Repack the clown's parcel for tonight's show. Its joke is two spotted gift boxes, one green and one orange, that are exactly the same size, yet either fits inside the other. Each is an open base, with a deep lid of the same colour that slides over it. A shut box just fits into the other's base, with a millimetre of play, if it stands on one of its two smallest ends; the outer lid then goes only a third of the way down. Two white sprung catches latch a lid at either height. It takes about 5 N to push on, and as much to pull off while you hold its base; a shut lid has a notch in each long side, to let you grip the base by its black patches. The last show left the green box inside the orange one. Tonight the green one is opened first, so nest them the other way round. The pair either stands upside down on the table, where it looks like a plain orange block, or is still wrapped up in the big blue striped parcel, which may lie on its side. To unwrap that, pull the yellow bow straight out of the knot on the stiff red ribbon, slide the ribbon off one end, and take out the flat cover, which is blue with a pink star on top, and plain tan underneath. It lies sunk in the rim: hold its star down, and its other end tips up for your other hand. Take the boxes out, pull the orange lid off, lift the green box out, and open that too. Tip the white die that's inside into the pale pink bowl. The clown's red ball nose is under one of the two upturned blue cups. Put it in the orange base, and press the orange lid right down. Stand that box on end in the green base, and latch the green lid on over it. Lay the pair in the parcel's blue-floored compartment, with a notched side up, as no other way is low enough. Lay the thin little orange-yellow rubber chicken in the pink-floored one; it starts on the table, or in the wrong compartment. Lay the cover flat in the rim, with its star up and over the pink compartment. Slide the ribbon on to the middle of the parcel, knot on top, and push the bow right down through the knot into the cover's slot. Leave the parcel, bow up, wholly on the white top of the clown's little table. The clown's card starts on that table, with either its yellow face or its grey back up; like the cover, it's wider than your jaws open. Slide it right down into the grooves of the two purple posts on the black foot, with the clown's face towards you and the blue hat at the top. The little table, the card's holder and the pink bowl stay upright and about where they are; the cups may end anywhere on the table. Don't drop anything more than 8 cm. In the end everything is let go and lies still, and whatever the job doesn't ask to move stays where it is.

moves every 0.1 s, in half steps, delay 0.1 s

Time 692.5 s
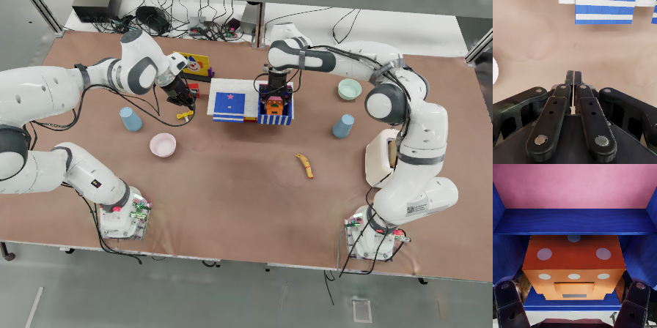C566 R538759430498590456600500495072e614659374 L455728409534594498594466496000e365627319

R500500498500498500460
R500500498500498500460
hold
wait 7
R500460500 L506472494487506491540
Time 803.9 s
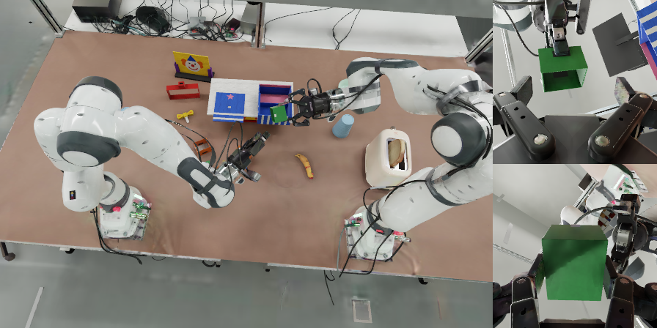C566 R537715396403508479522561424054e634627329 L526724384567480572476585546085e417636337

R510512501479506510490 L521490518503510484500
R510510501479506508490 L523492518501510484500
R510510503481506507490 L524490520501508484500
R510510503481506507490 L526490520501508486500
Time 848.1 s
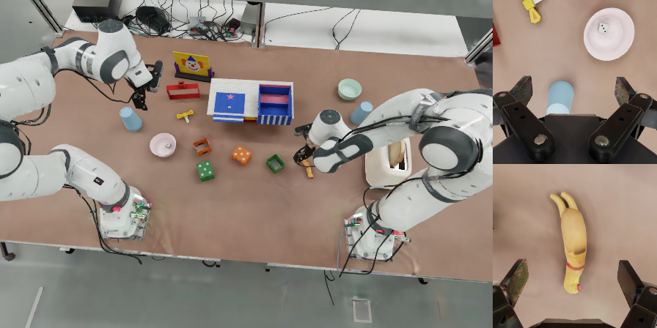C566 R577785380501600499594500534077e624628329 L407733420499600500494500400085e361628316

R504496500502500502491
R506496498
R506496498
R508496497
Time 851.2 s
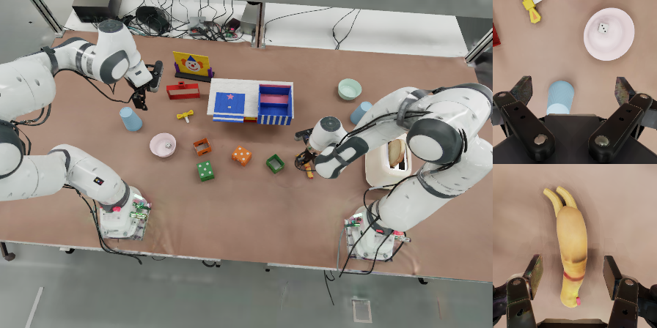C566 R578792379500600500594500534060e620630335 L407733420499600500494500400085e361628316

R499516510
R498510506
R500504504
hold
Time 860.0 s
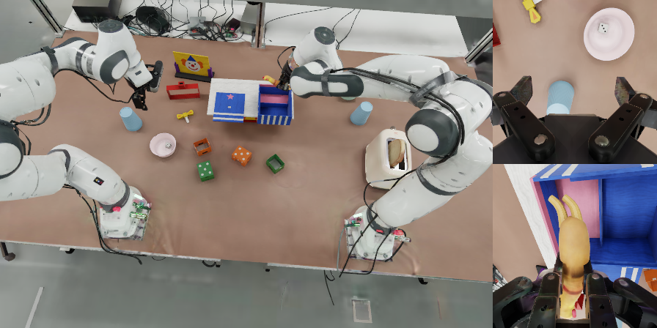C566 R541734445473593525481520404016e622631339 L407733420499600500494500400085e361628316

R490546533
R490546533500502498490
R490546533
R492546531500504498490
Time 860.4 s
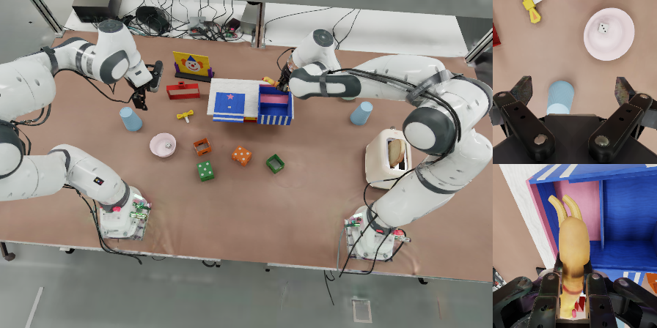C566 R540737446473593525480520404016e621632341 L407733420499600500494500400085e361628316

R492542531
R492536529
R492530527
R492528527
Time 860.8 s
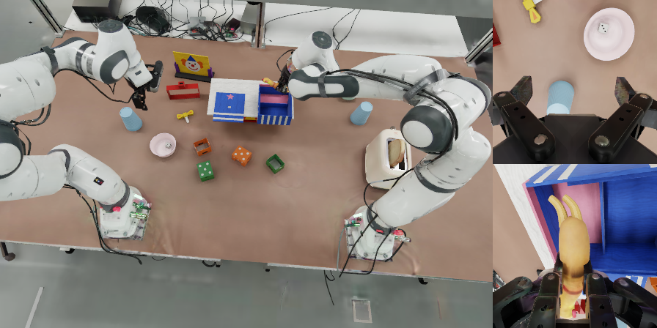C566 R540739447473593525479519404016e621633342 L407733420499600500494500400085e361628316

R492526527
R492526527
R492526527
R492526527
R492526525
R493522519
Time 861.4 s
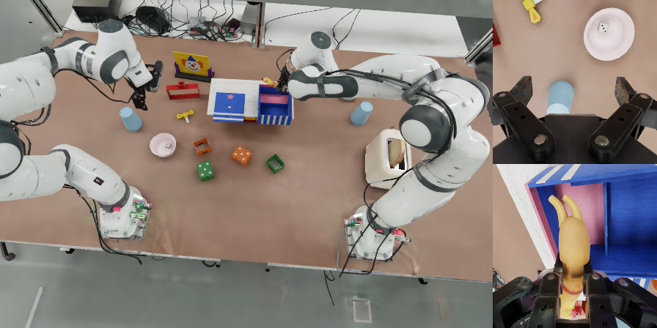C566 R540740448474593525479520404016e620633343 L407733420499600500494500400085e361628316

R495514512
R496506506
R500498500
R502494496
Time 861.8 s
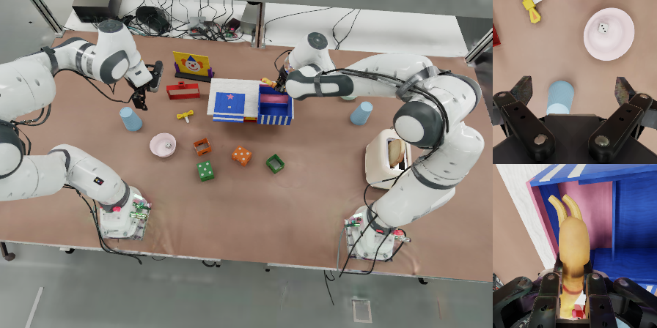C566 R539743451474593525479520404016e619635346 L407733420499600500494500400085e361628316

R504494494
R504494494
R504494494
R504494494
R504494494
R506494496
R506494496
R506494496
R506494494
R504494494
R504494494
R504494494
R506494494
R506494494
R506494496
R506494496
R506494496
R506494494
R504494494
R504494494
R506494494
R506494494
R506494494
R506494494
R506494494
R506496494
R506498494
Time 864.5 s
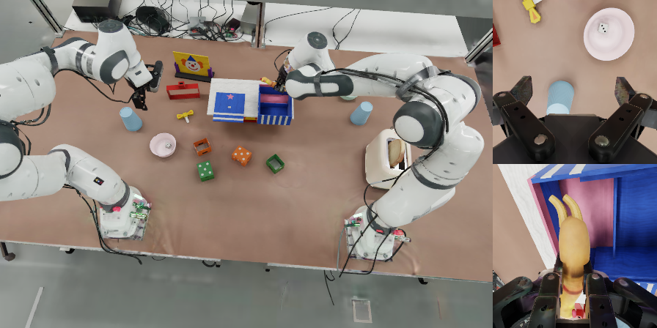C566 R539742451474593525479520404016e619635346 L407733420499600500494500400085e361628316

R506500494
R506502494
R506504494
R506504494
R506504494
R505504492
R505504492
R505504492
R508518493501500508490
R510530493499500516490
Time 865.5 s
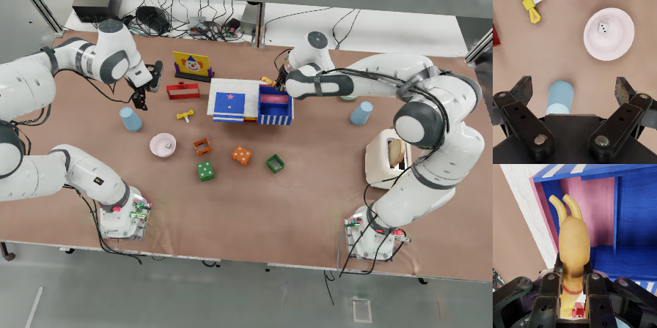C566 R539742451474593525479520404016e619635346 L407733420499600500494500400085e361628316

R510542493501500516490
R508550495501498512490
R502552498500496506490
R494554500500496506490
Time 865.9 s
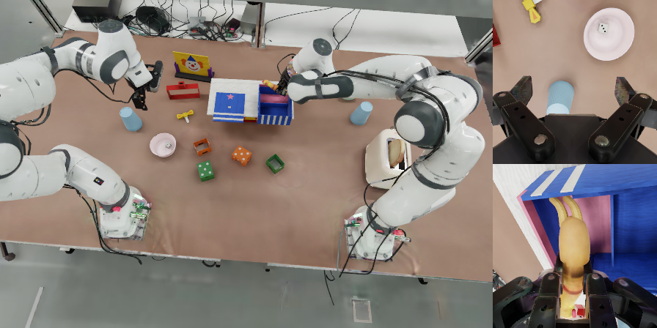C566 R541747450471592526476519405016e619635347 L407733420499600500494500400085e361628316

R490556507500496502490
R491560509500496500490
R491556509499496490490
R491550511499496482490
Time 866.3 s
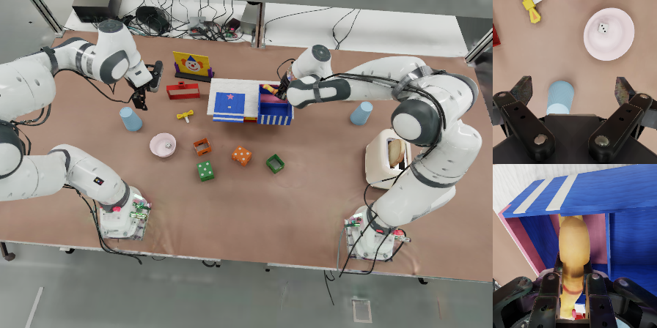C566 R541753449471592525477519405016e618636348 L407733420499600500494500400085e361628316

R489542513500498476490
R489538515498500472490
R489530517498500480490
R489530517496500480490
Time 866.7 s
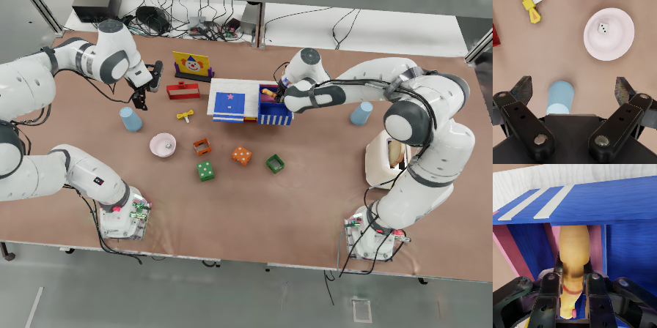C566 R542757448482595526480522404016e614638349 L407733420499600500494500400085e361628316

R491532519498500478490
R491530519498500480490
R487532519498500478490
R487534517498500476490
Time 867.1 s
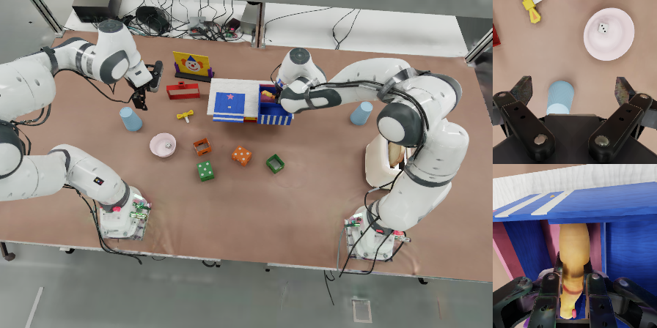C566 R542759448492596525483523404016e611640350 L407733420499600500494500400085e361628316

R487530519498500480490
R487526517499500488490
R487522517500500494490
R491518517
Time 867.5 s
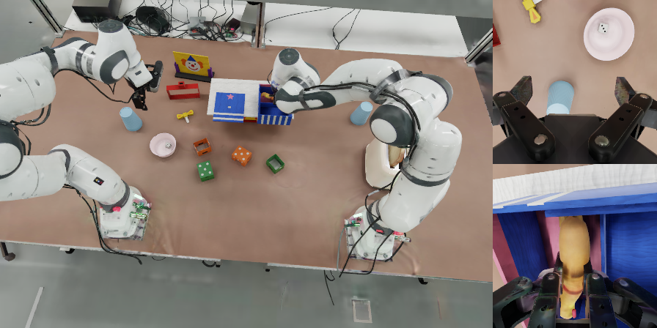C566 R541761448500597524484524404016e608642351 L407733420499600500494500400085e361628316

R493516515
R491516513
R491516513
R491516513
R491516513
R491516513
R491516511
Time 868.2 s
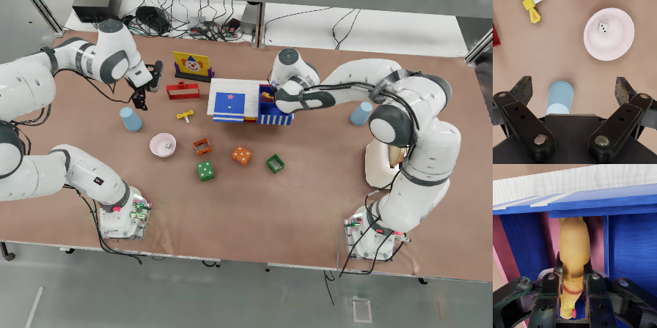C566 R542761449500597525484524404016e607642351 L407733420499600500494500400085e361628316

R491516511
R491512509
R492508505
R494504504
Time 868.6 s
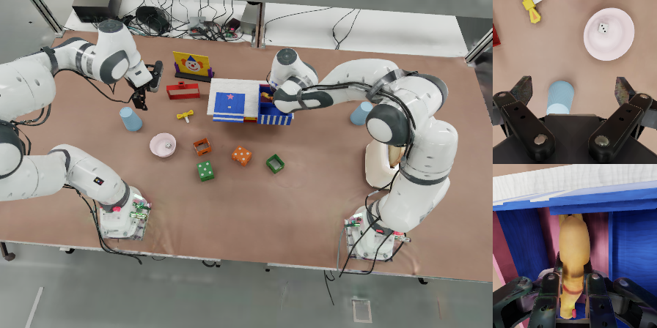C566 R541763450501597524484524404016e606643352 L407733420499600500494500400085e361628316

R496504502
R498504502
R498504502
R498504502
R498504502
R498504502
R496504502
R496502502
R498502500
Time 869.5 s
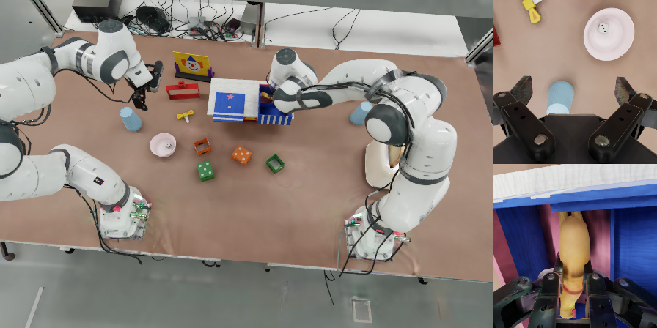C566 R541763450501597524485524404016e606644353 L407733420499600500494500400085e361628316

hold
hold
hold
R500500500500500500518 L488508505498484500500
R500500500500500500518 L477514510496468500500
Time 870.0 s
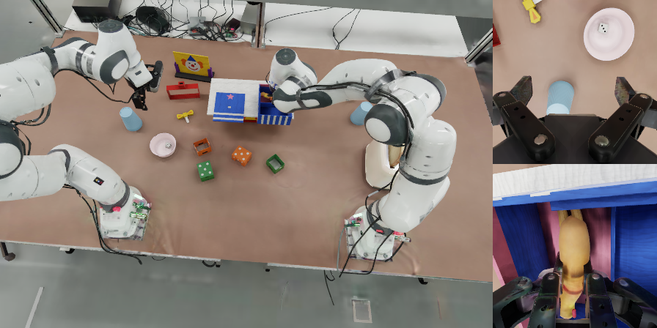C566 R540763450501597524485524404016e606644353 L407733420499600500494500400085e361628316

R500500500500500500518 L465522517496452500500
R500500500500500500511 L457526521494444500500
R499472492 L456530527494440500500
R499444484 L458534529492440501500
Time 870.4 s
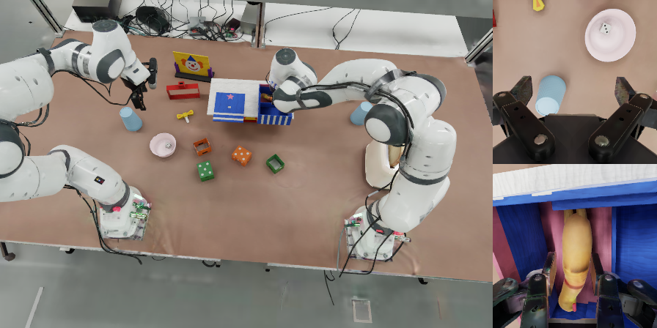C566 R540763450501597524485524404034e606643353 L403734421501600498514498401085e361628316

R498418478 L458538533492440503500
R502398470 L459542535490440503500
R503394456498488500500 L459542537490438505500
R502398444498476498500 L459542537490438505500
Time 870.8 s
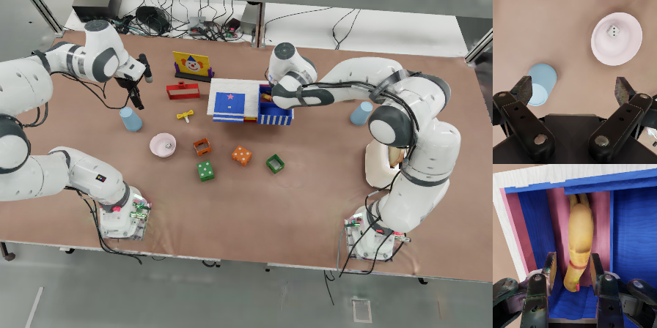C566 R539754449502597525485525404034e607641350 L397737423503600497541496409085e363627317

R497424434498460496500 L459540539490438507500
R496450426498450496500 L459536541490440507500
R498472424498444494500 L459536543488440507500
R500484424498442494500 L457534543488440505500
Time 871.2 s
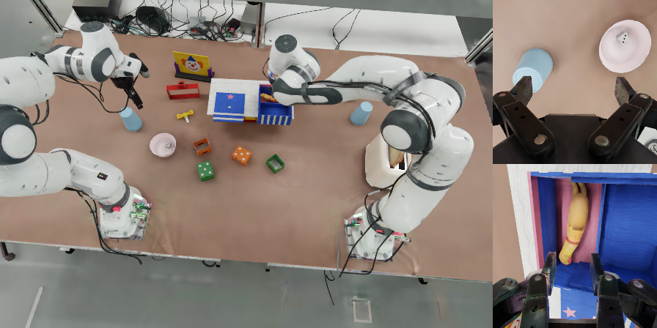C566 R537743444500597526501526403034e611637344 L391741425503600495566494425085e366626321

R498484426498440494500 L457536545488440505500
R497484428498438496500 L455536546488438507500
R495482430500438498500 L455538546486440507500
R495482430500440498500 L455538544484440507500
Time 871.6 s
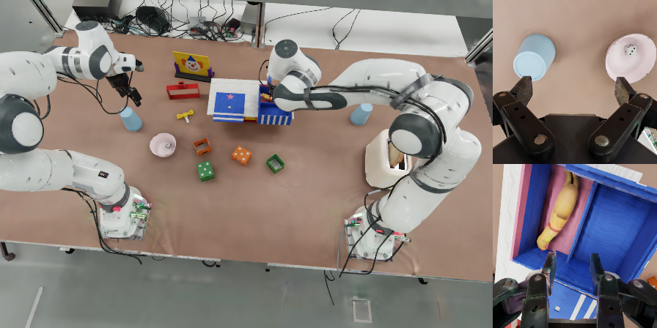C566 R535742436499597524530524407034e613634340 L385744428505600492584492447085e368626326

R495484428500440500500 L455538544483440507500
R495486428500440500500 L455540544483440507500
R495490428500440500500 L455540542481440507500
R497492428500440500500 L455540540479442508500
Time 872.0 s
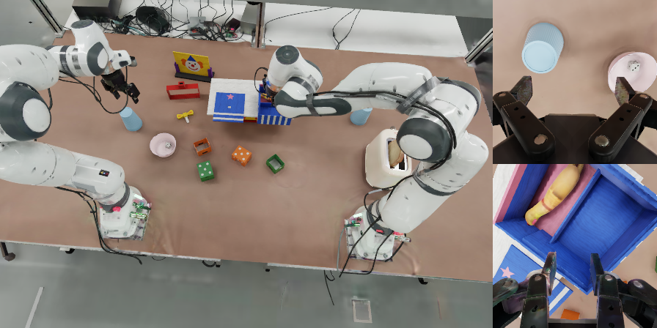C566 R532741429496597525556523420034e616632337 L380748431506599489596491473085e370625333

R497492428500440500500 L455538538475442508500
R497494428502442500500 L455538536473444508500
R497494428502442500500 L455538536471444508500
R495494428502442500500 L455542536469444508500
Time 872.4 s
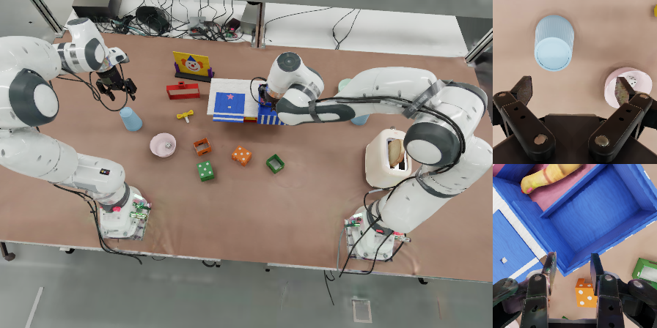C566 R530741421493597524577521439034e617631334 L374751434509598483600491501085e372625341

R495496428502440500500 L456548533467444509500
R495496428504440500500 L456556531467444509500
R495498428504440500500 L467576519473456508500
R497498428504442500500 L478594506478468506500
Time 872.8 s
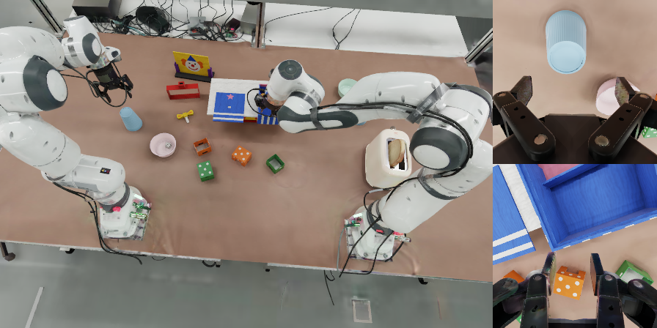C566 R528742414489597523591519464034e619629331 L369755436512596474596495528085e373627352

R497500428506442500500 L488580501482482505500
R497500430506442500500 L492558505488488505500
R497502430506442500500 L493536511492492505500
R497502430506442500500 L493522515496494504500
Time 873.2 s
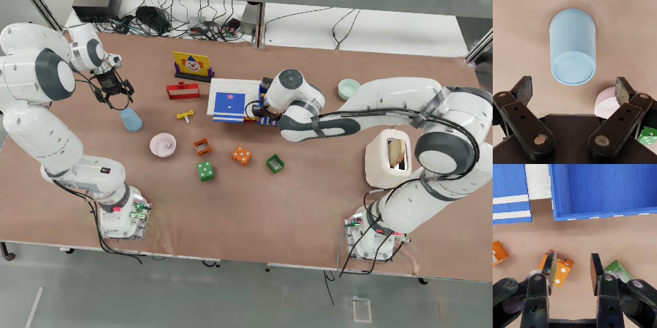C566 R525743406486596522598516491034e620629328 L368763435514594469593498536085e374629359

R497504432508442499500 L493518517496494504500
R497504432508442499500 L493518515496494504500
R499506432508442499500 L493518513496494502500
R499508432508442501500 L495520512496494502500
